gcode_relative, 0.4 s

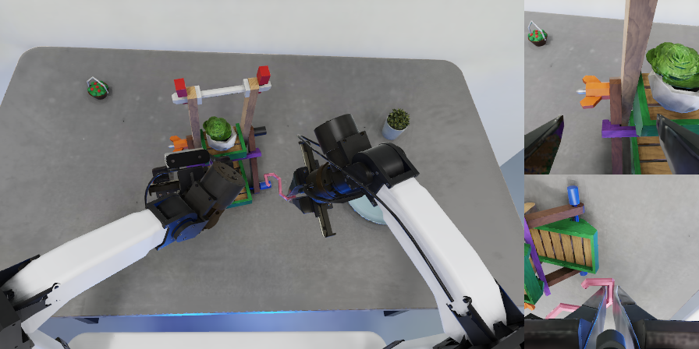R 300 -109 213, 19 39 -90, -93 -24 -29, 5. L 385 90 188, 84 21 -49, 24 -97 -1, 73. Camera 3 -1 842, 48 -7 -88, -1 -100 8

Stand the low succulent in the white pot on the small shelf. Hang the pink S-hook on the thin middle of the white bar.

T1 G91 G1 X-0.2 Y-0.4 Z-0.1 A-0.1 B0.0 C0.0 S0.0
T2 G91 G1 X-6.0 Y-8.1 Z2.5 A7.4 B-2.5 C-4.9 S27.4
